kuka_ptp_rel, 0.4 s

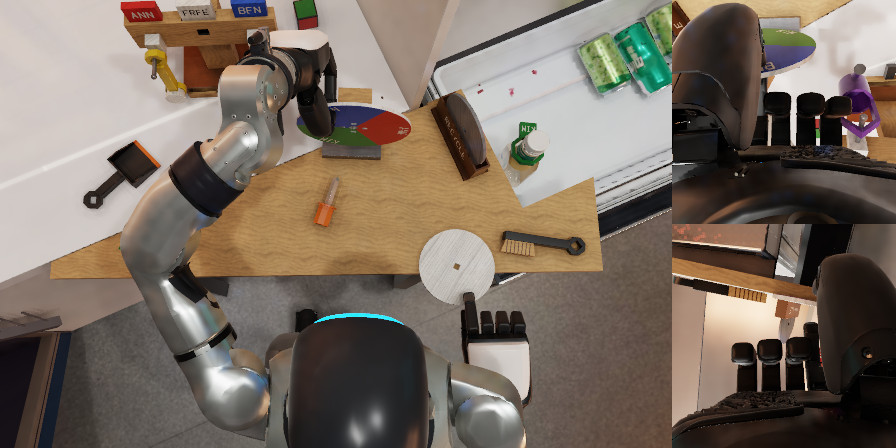R joints 66 -12 -5 -10 -91 -10 -86, 105 -177 12, 74 45 -50, 50 14 86, 33, tips -65 75 186, -70 126 191, -56 85 122, -74 95 116, -93 101 109. L joints -113 48 -71 15 -13 48 -64, 362 31 178, -17 -45 -87, -98 10 15, 4, tips -23 -83 190, -25 -109 194, -29 -83 134, -49 -87 131, -70 -93 128. Camera 81 27 878, 18 0 -98, -1 -100 0

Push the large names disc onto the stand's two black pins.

R: GRIP(31.2)
L: PTP_REL {A1 -0.01, A2 -1.71, A3 -0.34, A4 4.10, A5 0.25, A6 -1.51, A7 0.03}
L: GRIP(0.0)
